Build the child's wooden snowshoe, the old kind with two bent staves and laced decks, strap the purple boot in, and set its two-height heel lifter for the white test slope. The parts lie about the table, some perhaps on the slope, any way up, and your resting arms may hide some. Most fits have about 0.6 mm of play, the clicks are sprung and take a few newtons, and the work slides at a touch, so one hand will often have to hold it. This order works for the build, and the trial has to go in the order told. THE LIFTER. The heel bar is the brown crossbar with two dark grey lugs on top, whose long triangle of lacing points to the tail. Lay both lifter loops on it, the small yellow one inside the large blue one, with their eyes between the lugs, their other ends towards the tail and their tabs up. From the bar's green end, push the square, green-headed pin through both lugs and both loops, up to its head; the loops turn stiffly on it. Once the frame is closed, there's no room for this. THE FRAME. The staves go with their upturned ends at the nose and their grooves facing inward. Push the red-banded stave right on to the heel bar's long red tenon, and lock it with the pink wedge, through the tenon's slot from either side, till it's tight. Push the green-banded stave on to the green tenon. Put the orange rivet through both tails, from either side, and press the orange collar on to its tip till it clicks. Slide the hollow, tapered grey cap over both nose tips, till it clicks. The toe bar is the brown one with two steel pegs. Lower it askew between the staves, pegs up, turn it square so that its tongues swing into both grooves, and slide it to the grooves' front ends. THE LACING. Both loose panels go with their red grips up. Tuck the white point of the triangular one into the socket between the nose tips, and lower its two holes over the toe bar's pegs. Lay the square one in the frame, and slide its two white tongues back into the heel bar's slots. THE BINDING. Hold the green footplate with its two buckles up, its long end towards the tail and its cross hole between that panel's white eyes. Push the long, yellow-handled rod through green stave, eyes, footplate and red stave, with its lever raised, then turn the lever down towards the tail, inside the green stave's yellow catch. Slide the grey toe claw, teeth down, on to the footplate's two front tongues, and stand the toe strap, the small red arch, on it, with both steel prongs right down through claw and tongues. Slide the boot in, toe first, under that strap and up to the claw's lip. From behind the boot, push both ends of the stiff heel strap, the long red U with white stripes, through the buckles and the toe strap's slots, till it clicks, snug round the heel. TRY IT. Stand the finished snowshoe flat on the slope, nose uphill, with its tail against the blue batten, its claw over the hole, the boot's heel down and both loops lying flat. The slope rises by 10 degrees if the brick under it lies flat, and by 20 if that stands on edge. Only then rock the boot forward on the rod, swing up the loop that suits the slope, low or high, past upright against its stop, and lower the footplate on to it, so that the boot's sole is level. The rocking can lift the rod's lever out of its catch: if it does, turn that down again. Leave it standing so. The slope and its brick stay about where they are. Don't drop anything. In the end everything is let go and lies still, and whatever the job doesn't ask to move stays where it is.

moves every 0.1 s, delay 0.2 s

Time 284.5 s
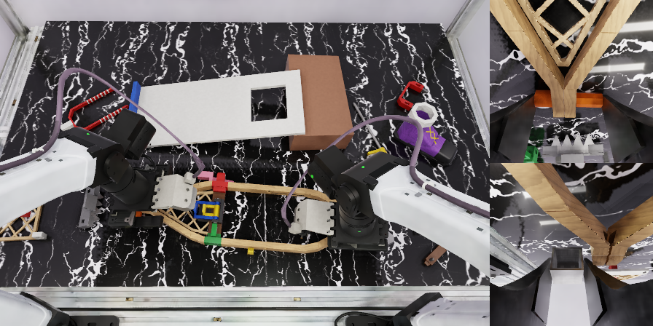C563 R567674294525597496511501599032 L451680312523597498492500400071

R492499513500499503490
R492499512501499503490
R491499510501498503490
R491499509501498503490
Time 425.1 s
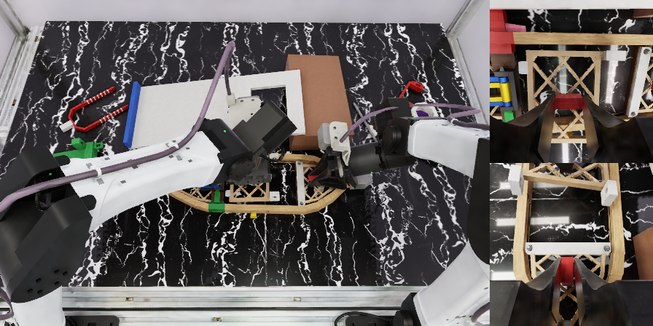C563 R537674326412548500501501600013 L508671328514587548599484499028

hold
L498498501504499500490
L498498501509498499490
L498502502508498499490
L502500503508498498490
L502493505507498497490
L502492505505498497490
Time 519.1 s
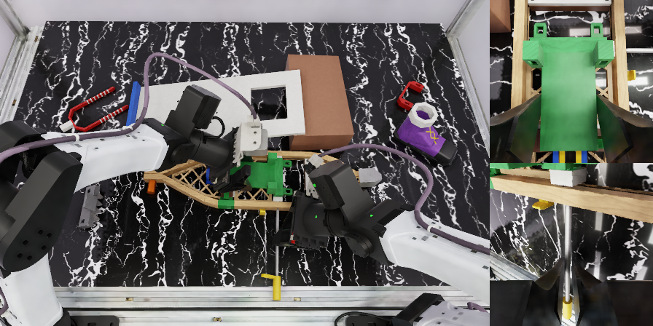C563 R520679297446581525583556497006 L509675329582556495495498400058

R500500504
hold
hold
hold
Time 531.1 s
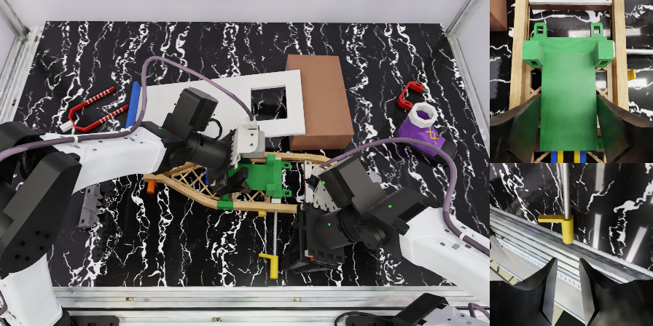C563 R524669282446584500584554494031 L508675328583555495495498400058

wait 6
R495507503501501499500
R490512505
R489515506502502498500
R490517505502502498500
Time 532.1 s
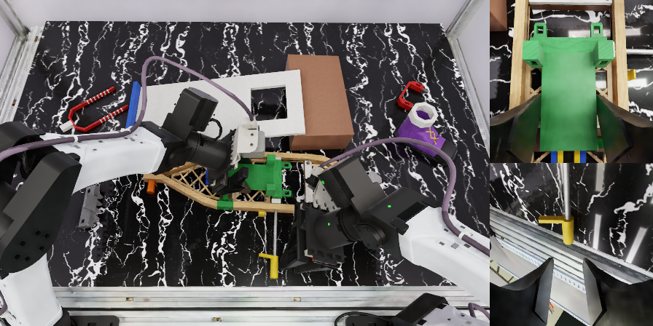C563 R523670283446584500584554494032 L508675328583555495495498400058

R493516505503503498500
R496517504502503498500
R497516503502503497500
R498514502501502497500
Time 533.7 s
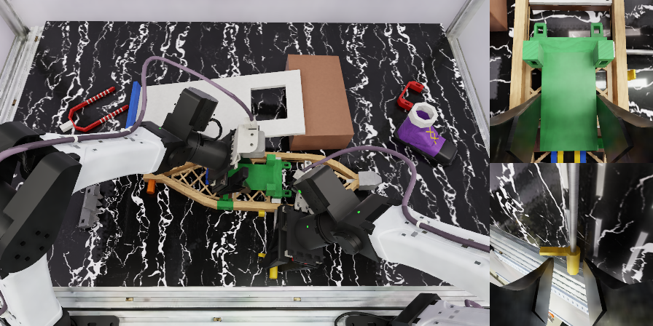C563 R517678285446584502584554494032 L508675328583555495495498400058

hold
hold
hold
R500500500500500500474
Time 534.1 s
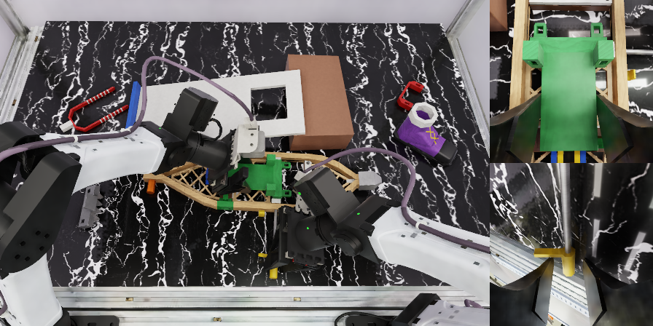C563 R517679284448585503585552494032 L508675328583555495495498400058

R500500500500500500474
R500500500500500500483
R500500500500500500492
R500500500500500500492
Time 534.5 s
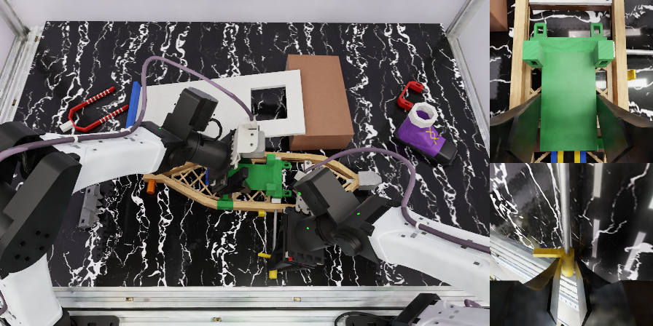C563 R517679284448585503585552494014 L508675328583555495495498400058

R500500500500500500492
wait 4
R499498510503501501490 L500503492497501501490
R498497520506503502490 L500506484494502501490
R498497524506503502490 L500506485494502501490
R498496528506502502490 L499506485494502501490
R498495531506502502490 L499506485494502501490
R498494534507502502490 L499506484494503501490
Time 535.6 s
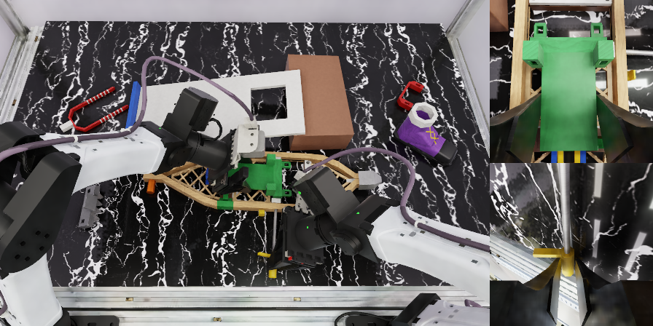C563 R517680285447585502585553494014 L508675328583555495495499400058

R498493538508503501490 L499506483493503502490
R499492541508504501490 L498507482493503502490
R499492545509505501490 L498507482492503502490
R499491550511506501490 L498507482492503502490
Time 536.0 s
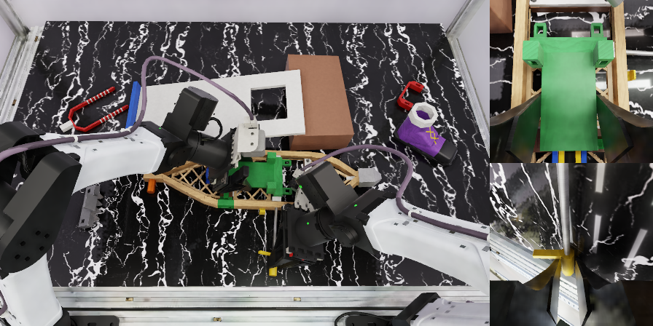C563 R517680286446584498584554495015 L508675329584555496495500400058

R499491554513506501490 L498507482492503502490
R500491558515507500490 L498506482492503502490
R500491563516508500490 L498507482492503502490
R500491565517509500490 L498506481492503501490
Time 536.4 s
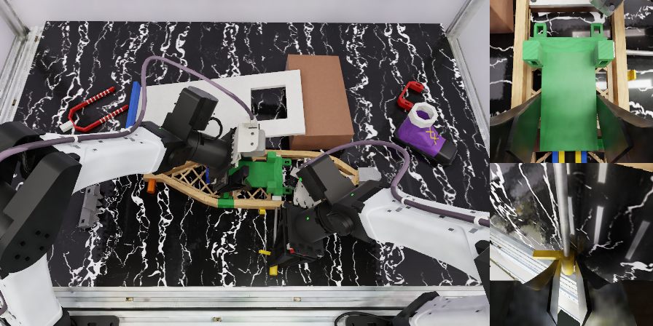C563 R517680286444583492583555494015 L509675329584555497496501400058

R500491568517509500490 L498507479491504501490
R500490570518510500490 L498507478491504501490
R499490573519511501490 L498507476490504501490
R499489571520511500490 L498508475489505501490
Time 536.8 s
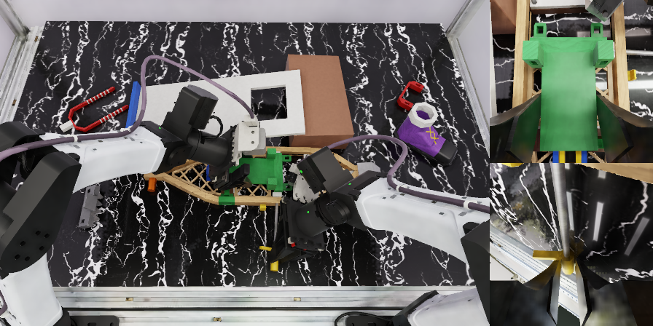C563 R518681289444582488583556495015 L509674331584555500497504400058

R499489576522512500490 L498508475489505501490
R499489576523513500490 L498508475489505501490
R499489576524513500490 L498508474489505501490
R499489576525513500490 L498507475489505501490
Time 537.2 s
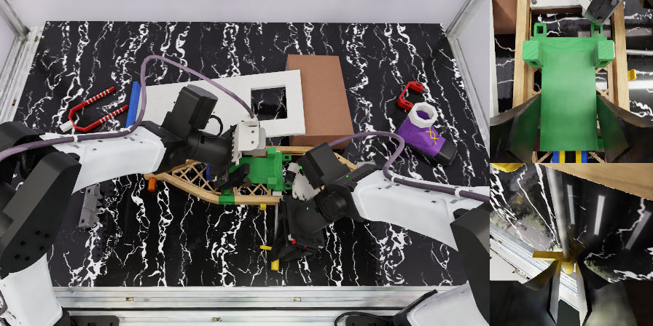C563 R518680289444581484583556494015 L509674331584555500497504400058

R498489576525514500490 L498508475489505501490
R498489576525514500490 L498508475489505501490
R498489576525514500490 L498507475489505501490
R498489576525514500490 L498507475489505501490
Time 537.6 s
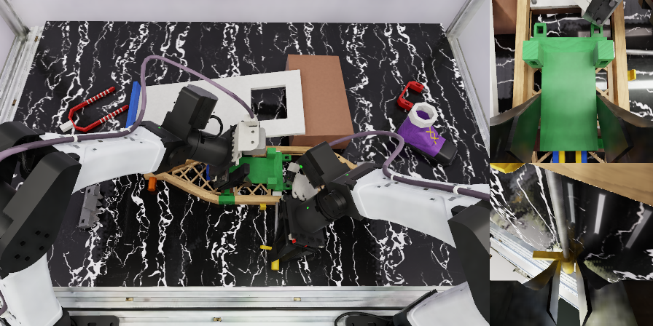C563 R518681289444581484583556494015 L509674331584555500497504400058

R498489576525514500490 L498507475489505501490
R498489576525514500490 L498508475489505501490
R498489576525514500490 L498507475489505501490
R498489576525514500490 L498507475489505501490
R498489576525514500490 L498508474489505501490
R498489575525514500490 L498507475489505501490
R500500500500500500490 L500500500500500500490
hold
R500500501
R501500503 L500501498
R501499517504503499490 L499502496498501500490
R502498530507506499490 L499502494497501501490
R502498530507505499490 L499502494497501501490
R501497539509507499490 L498502493496501501490
R502496547511508499490 L498503491495501501490
R502496553513510498490 L498503490495501501490
R502495555514510498490 L498503490495501501490
R502495560516512498490 L498503489494502501490
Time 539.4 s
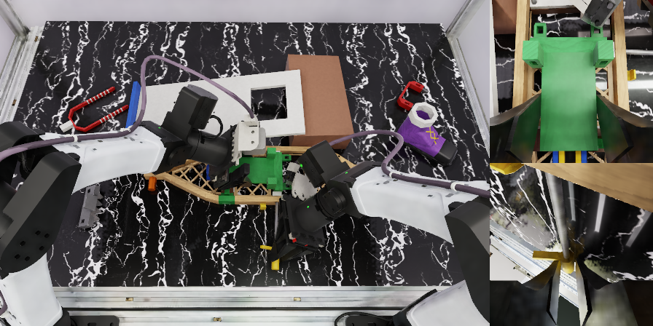C563 R518680289443580482582557494015 L509674331584555500497504400058

R502495563517512498490 L498504489494502501490
R502495566519513498490 L498504488494502501490
R502495569520514498490 L498504488494502501490
R502495572521514498490 L498504487493502501490
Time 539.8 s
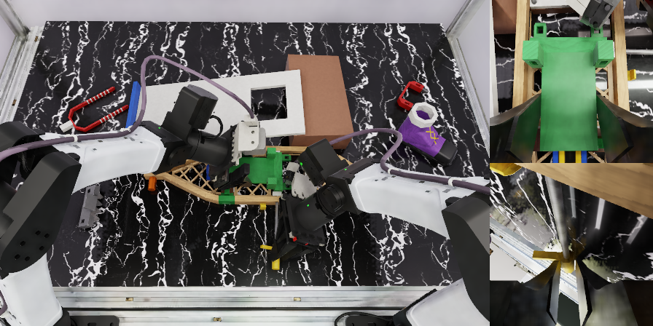C563 R518680289443580480582557494015 L509674331584555500497504400058

R502495575522515498490 L498504487493502501490
R502495575522515497490 L498504487493502501490
R501495574522515497490 L498504487493502501490
R501495574522515498490 L498504487493502501490
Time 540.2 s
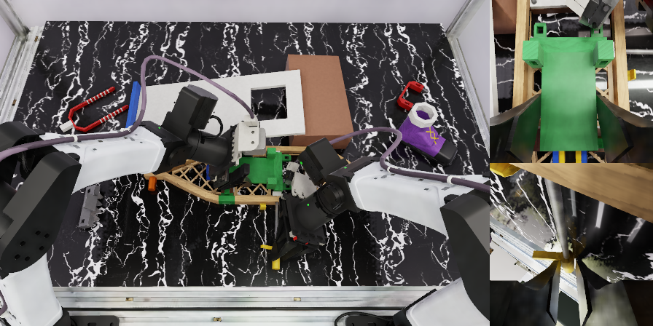C563 R519680289443580479582557494015 L509674331583555500497504400058

R501495575522515498490 L498503488493502500490
R501495575523515498490 L498503488494502500490
R501495574523515498490 L498503488494502500490
R501496574523515498490 L498503488494502500490
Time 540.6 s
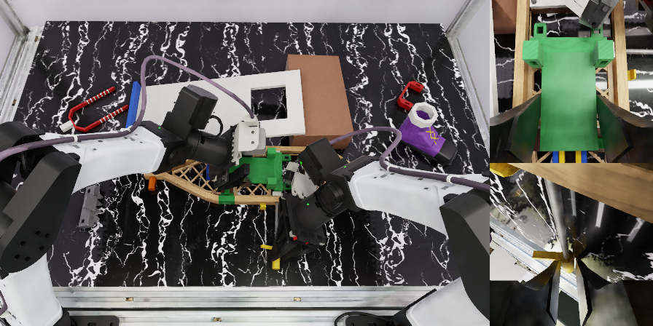C563 R519680289443580479582557493015 L509674331583555500497504400058

R501495574523515498490 L498503488494502500490
R501495574523515498490 L498503488493502500490
R501495575523515498490 L498503488494502500490
R501495575523515498490 L498503488494502500490
R501495574523515498490 L498503488494502500490
R501496574523515498490 L498503488494502500490
R500500500500500500490 L500500500500500500490
hold
R500500501
R501500503
R501500503
R501500503501501499516
R501500503501501499516
R501500503501501499514
R501500503
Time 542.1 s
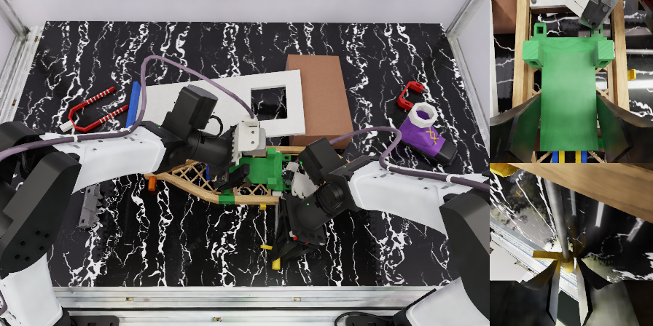C563 R518680289443580479582557493028 L508675330583555499497502400058

R502501503 L501500504
R502501502 L501499504
R501501502 L501499504
R501500502 L501500503
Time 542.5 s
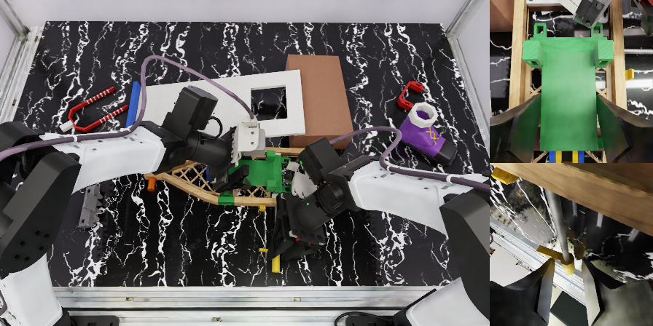C563 R518680289443580479582557492029 L508675330583555498497501400058

R501500502 L501499503
R503497502504502500500 L501499503
R505494502506504500500 L501500503
R507491502510506499500 L500499503
R508488502511508499500 L501499503
R507486502510508500500 L501499503
R505486501509508501500 L500500503
R502490500505506502500 L500499503
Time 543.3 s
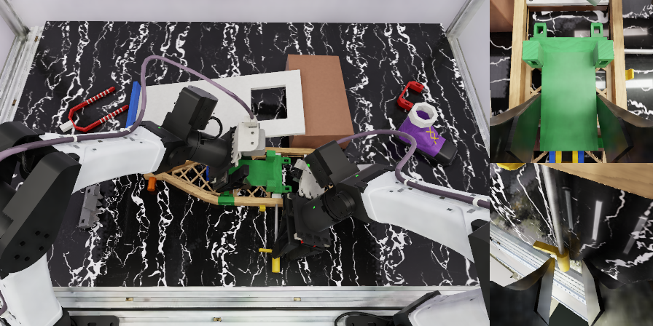C563 R521678290445583493583555495029 L508675330583555498497501400058

R500494499501504502500 L501500503
R498497498499502502500 L501500503
R498498497498501502500 L500500503
R498498497498501502500 L500500503
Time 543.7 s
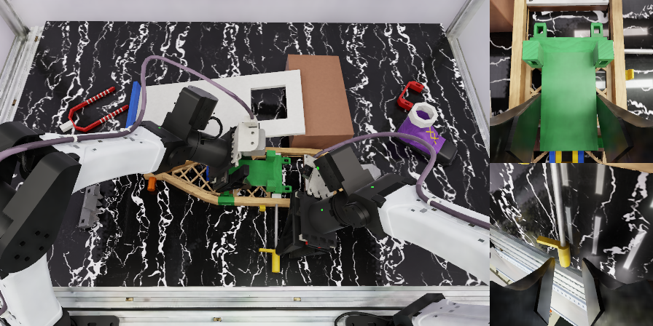C563 R523676291445584500584555495029 L508675330583555498497501400058

R498497496498500503500 L500500503
R498497496498500503500 L500500503
R497497496498500503500 L500500503
R497496498499500503500 L500500503
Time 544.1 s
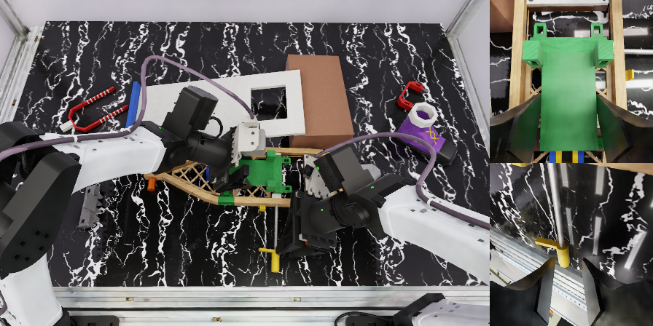C563 R523676291446584500584554494029 L508675330583555498497501400058

R497496499 L500500503
R498497499 L500500503
L500500502
L500500502
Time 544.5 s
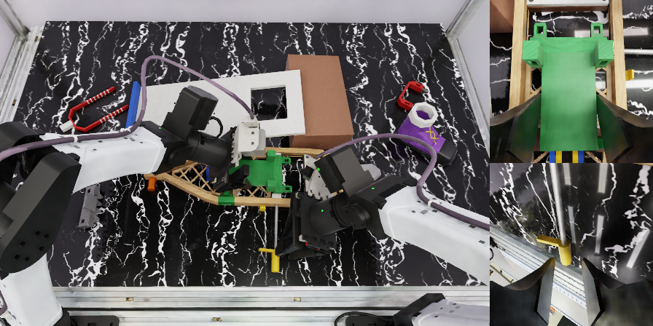C563 R522675290444583500582556493029 L508675330583555498497502400058

L500500502
L500500502
L500500502
L500500502
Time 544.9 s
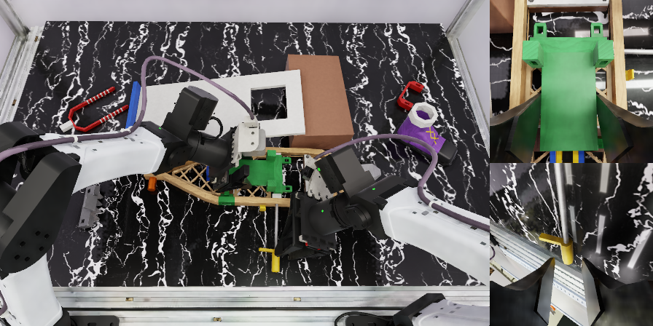C563 R522675290443582499582557493029 L509675330583555498496502400058

L499500502
L499500502
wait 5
L499499500
L499499498
L498498497
L498498495
L497497494
L497496493
L497497493
L498497493
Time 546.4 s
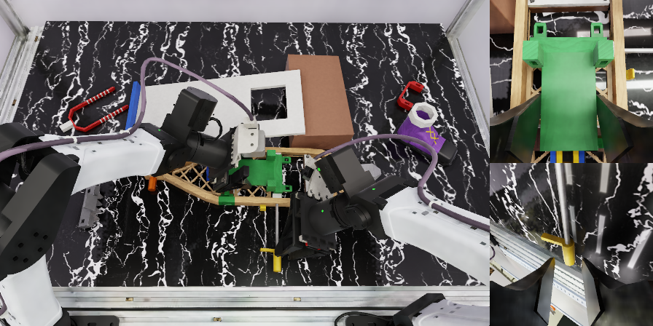C563 R522675290443582499582557493029 L508675330584555500497504400058

L498497493
L498497493
L498498493
L498498493
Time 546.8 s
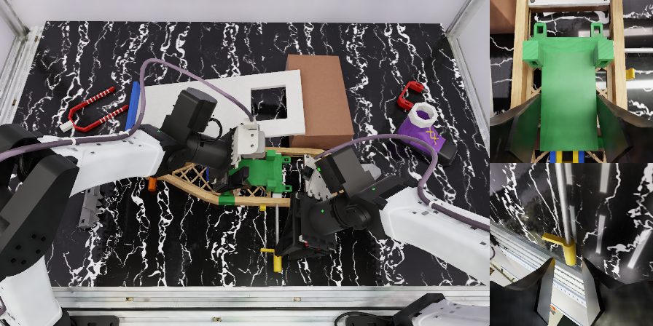C563 R522675290443582499582557493029 L508674330583555500497505400058

L499498494
L499499494497501500490
L499499494497501500490
L500499495497501500490
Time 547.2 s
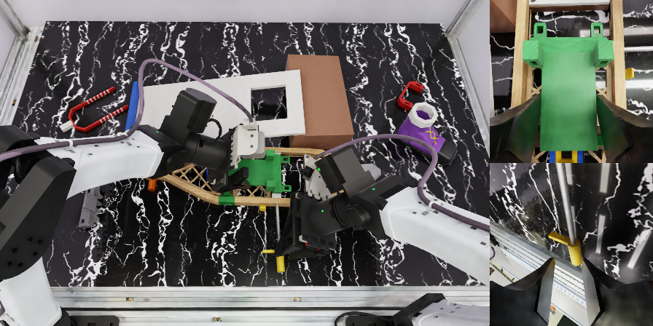C563 R522675290443582499582557493029 L508674330583555501498505400058

L500499495
L500499496
L501499496
L501499497
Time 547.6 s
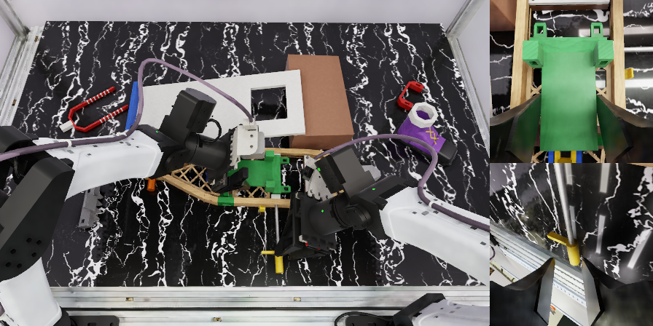C563 R522675290443582499582557493029 L507674329583556501498504400058

L501499497
L501499498
L502499498
L502499498
L501499498
L501499499
L502499499
